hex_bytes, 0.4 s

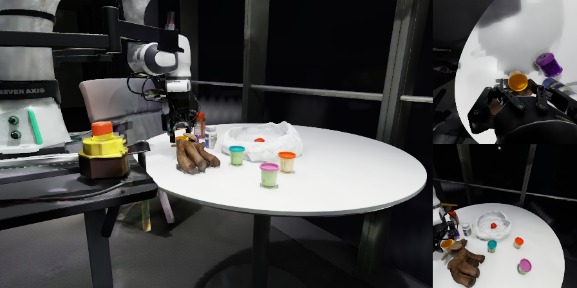R -126 244 976, 1 100 -2, 66 1 75, 66. Camera 296, 0 26 97, 100 0 0

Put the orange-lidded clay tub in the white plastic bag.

7FF80780E80C7FA80AC3E
